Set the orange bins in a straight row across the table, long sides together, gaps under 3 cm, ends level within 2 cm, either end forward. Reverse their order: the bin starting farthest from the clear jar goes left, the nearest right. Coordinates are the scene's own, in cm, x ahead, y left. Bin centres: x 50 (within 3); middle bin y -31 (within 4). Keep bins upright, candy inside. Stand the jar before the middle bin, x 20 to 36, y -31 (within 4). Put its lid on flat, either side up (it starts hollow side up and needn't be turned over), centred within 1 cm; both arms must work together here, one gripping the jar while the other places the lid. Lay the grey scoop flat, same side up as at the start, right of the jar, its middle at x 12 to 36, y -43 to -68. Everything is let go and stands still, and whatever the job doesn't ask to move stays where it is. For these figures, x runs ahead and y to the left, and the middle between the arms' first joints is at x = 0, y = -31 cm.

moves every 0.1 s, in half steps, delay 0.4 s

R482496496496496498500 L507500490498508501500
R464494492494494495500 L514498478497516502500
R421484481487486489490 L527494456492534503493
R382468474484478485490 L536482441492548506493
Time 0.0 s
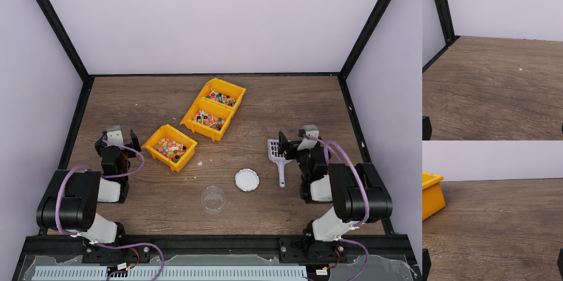C558 R575710387484517597599505515088 L413709390478517596598504522088

R360466471479474481485 L546482434490558507491
R358468472474476477491 L559496432486564508495
R363484471468478474486 L565520430478566506493
R366496466463480470491 L567534429472566506495
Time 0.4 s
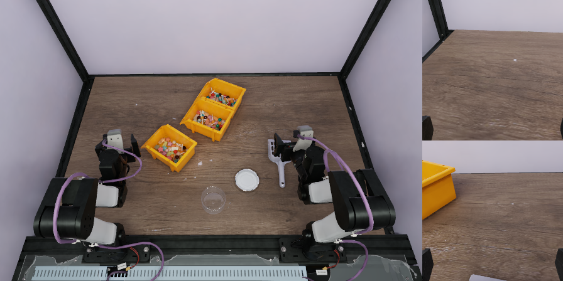C558 R564709384476523594597503524079 L415709385487519597599505513082

R368498465465480469488 L566536427472564506493
R366494466465480469493 L566534427472564506495
R363502469465480469490 L566524427475564503493
R362510467463480470493 L565508430480564503500
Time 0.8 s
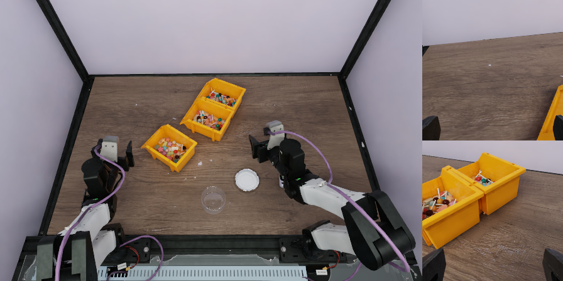C558 R538702380461534585591498542062 L420703376510519598599510488073

R362516467464480472492 L564492431484564502494
R362518467466478473495 L563486430487564502500
R360524471468478474500 L563486427487564502493
R357530470468476474500 L562486422488564501495
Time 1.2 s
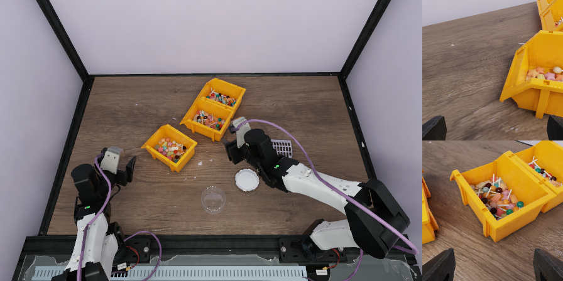C558 R513698376454552572581492558050 L427709367532532589593510464065

R357536470468474476500 L563484420489564498493
R358540468466472478500 L562486415488562497500
R378538468469476481500 L564480411490562497493
R394534466471478481500 L564474408492564496495
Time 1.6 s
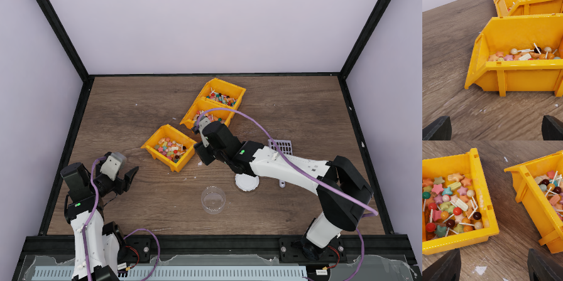C558 R489700374453567557571491569046 L433708359551540576580511441058

R429524467477482485500 L561470411494562495493
R453516473482486489500 L558466416494558492500
R480506475487492492500 L550466429499546491500
R491500481492494496500 L540466443500536493500
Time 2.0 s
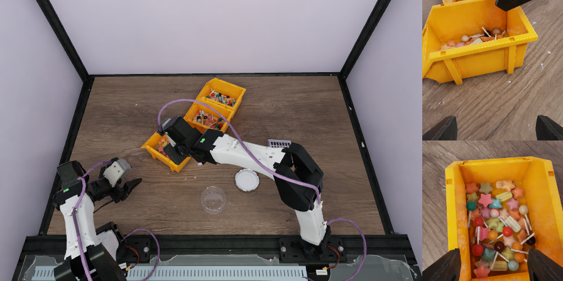C558 R464707373454579540560494580046 L441710347569549552558505418049

R493494483496496498500 L527472463500522493500
R492492486 L520474476498514494500
R489490488 L514478485496508495500
R487490489 L510478490496504495500
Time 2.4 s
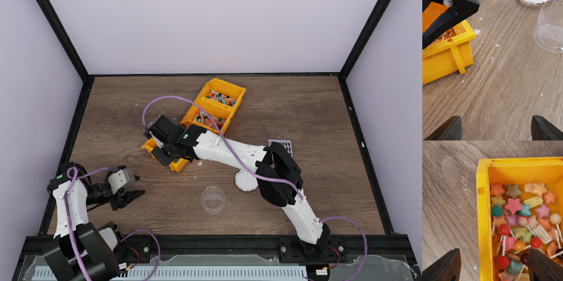C558 R461709371456583535558496581046 L447708339578550537541504409046

R487488489 L509478491496502495500
R487488489 L507478492496502495500
R487488489 L508478494498502494500
R487488489 L508478494498502494500
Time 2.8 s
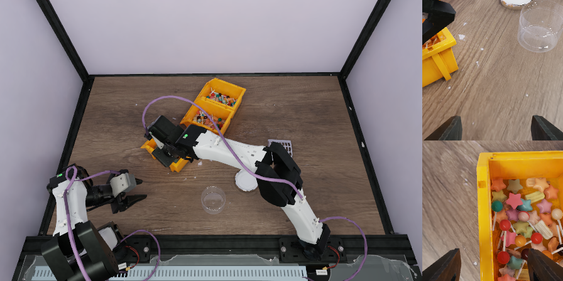C558 R462709371457584534558497582046 L448708337580550533536504407046

R487488489 L506478495498500494500
R487488489 L508478494495500494500
R487488489 L508478494495500494500
R487488489 L508478494495500494500
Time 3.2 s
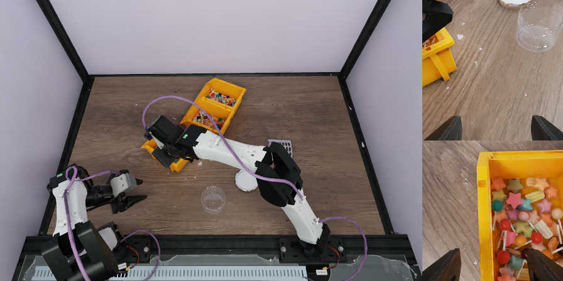C558 R462709371457584534558497582046 L448708337580550533536504407046

R489490491 L506478495495500494500
R491490494 L506478495495500494500
R492490496 L506482495498500494500
R492490496 L508484494495500494500
R492490496 L508486494498500494500
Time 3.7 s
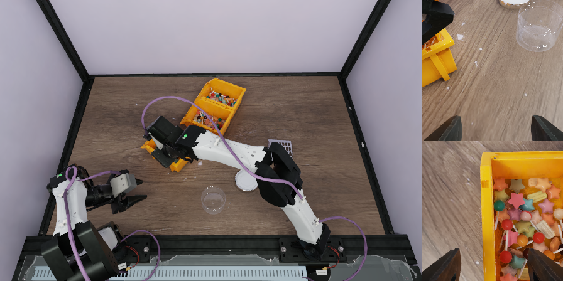C558 R461709370457584534557497582046 L448707337580550533536504407046

R490490497 L506486495498500494500
R492492496 L508486494498500494500
R492496496 L508486494498500494500
R494498495 L506486495498500494500
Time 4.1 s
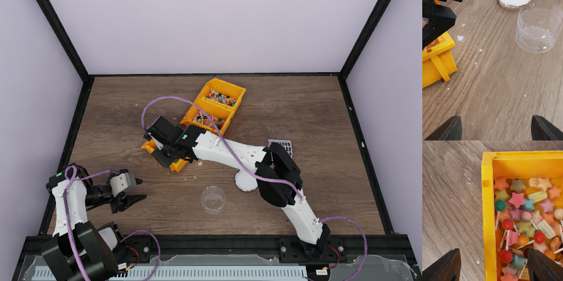C558 R461709370457584534557497582046 L448707337580550533536504407046

R495498496 L506486495496500495500
R494498495 L508486494496500495500
R494498495 L508486494495500494500
R494498495 L506486495498500494500
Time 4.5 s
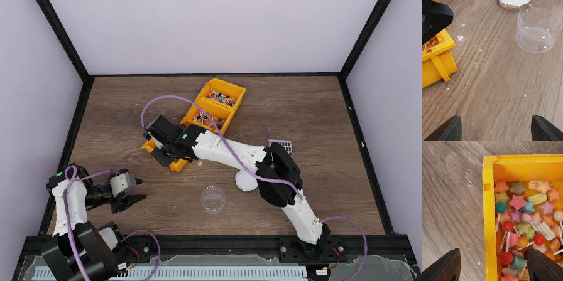C558 R461708370456583534557497582046 L448707337580550533535504407046

R495498496 L506486495498500494500
R495498496 L506486495495500494500
R495498496 L506486495495500494500
R495498496 L506486495495500494500
R495498496 L506486495495500494500
R482524506 L506486495495500494500
R471544511498496501500 L506486495496500495500
R469548512 L505488496498500494500
R469548515 L505490496
R469530518502498506500 L504492499
R465514523504498509500 L503492500
R467510522506498508500 L503492500
R473510520506498508500 L503492500
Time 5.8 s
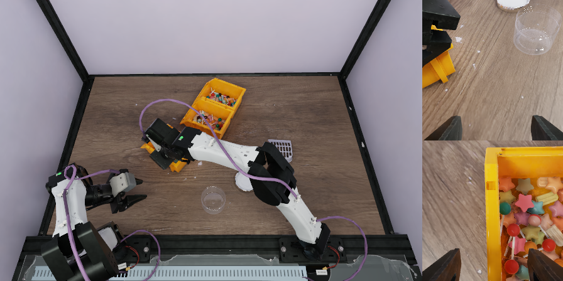C558 R459717371459586531556497583046 L449706336581549532535502406046

R479506518505498506500 L503492500
R482504516505498506500 L501492502
R482502516505498506500 L501492502
R482504516505498506500 L502494503
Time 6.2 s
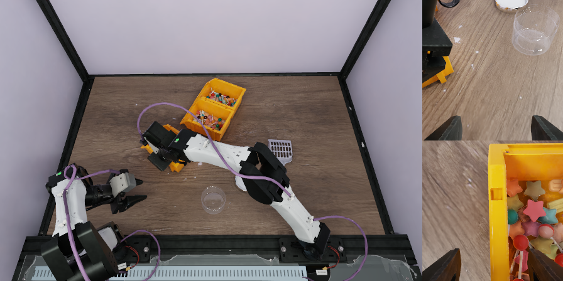C558 R455721372458586531556498583046 L449706336581549531535502406046

R483502515503500508500 L504494502
R486500515503500508500 L502494503
R488496514503500508500 L502494503
R489496513505500506485 L502494503
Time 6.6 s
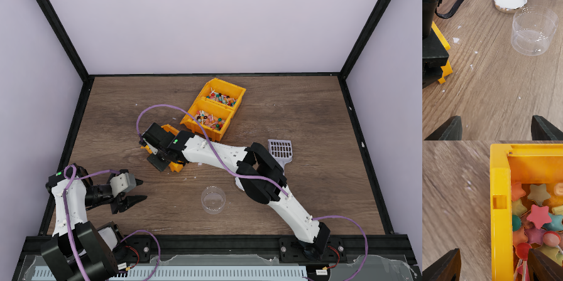C558 R454724373458585531555497583046 L449706335581549531535502406046

R489500513505500506485 L502494503
R492500513504500505460 L502494503
R494502512504500505469 L502494503
R495502511502500503484 L502494503
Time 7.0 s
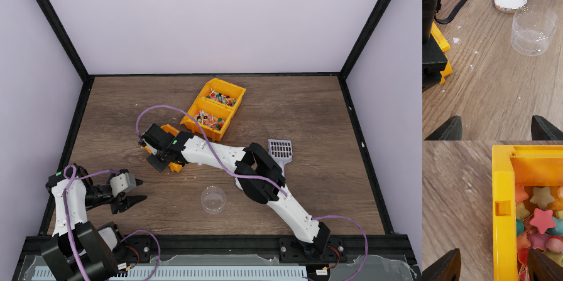C558 R454724373457585531555498583040 L449706335581549531535502406046

R496506508501500504492 L502494503
R496504508501500504492 L502494503
R496504508501500504492 L501496502
R496506508
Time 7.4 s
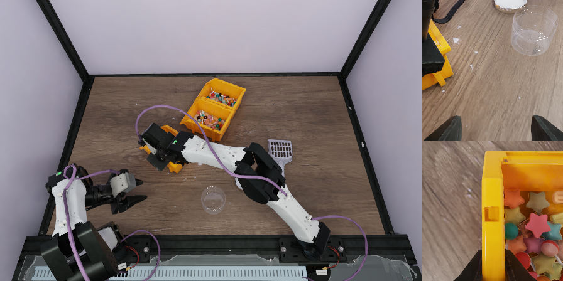C558 R453724374457584532555497584009 L449706335581549531535502406046

R496506508
R496506508
R496506508
R496504508
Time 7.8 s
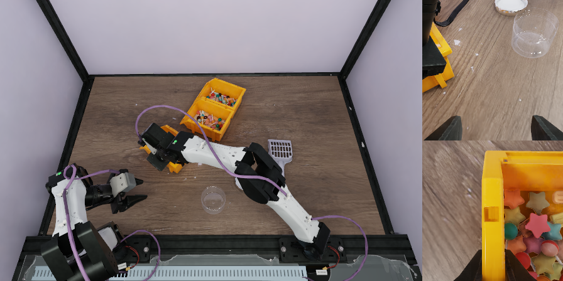C558 R453724374457584532555497584009 L449706336582548532535502406046

R495504506
R494504505
R494504505
R494504505
R494504505
R494504505
R495506504
R496506501
R499508498
R499510496
R499510496
R501510494
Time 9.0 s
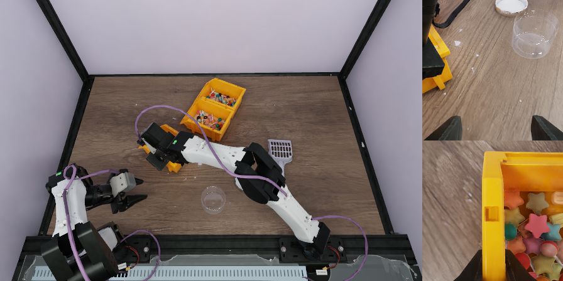C558 R452723375455583533554496584009 L449705336582548532535502406046

R502510496
R502510496
R505490494
R509468491497502500492
R519420486499504498492
R530372483500506500492
R551326485500512500492
R566282492502518503492
R593258512508526507492
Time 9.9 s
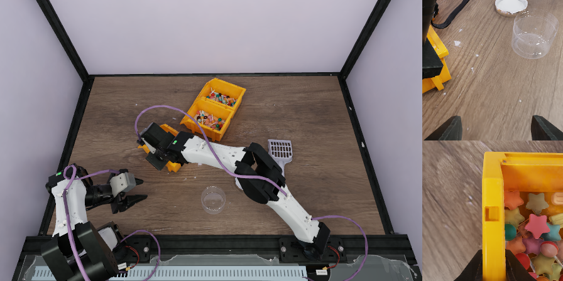C558 R452723375455583533554496584009 L449705336582548532535502406046

R616258527511534509492
R653300550511542505492
R677344569510550500492
R688388581508554497492
